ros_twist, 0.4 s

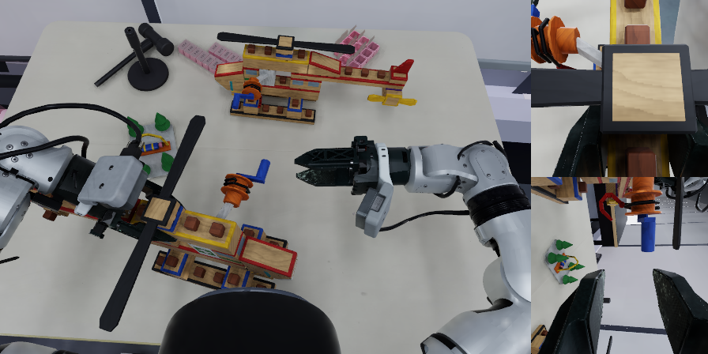R 277 -54 261, 3 99 -14, 7 14 99, 34. L 195 108 274, -22 -78 -58, -96 28 -1, 31. Camera 63 -5 700, 42 1 -91, 1 -100 0

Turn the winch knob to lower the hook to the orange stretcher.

right_twist: {linear: {x: 0.000, y: 0.000, z: -0.001}, angular: {x: 0.00, y: 0.00, z: 0.00}}
right_gripper: {position: 0.034}
left_twist: {linear: {x: 0.000, y: 0.000, z: 0.000}, angular: {x: 0.00, y: 0.00, z: 0.00}}
left_gripper: {position: 0.000}
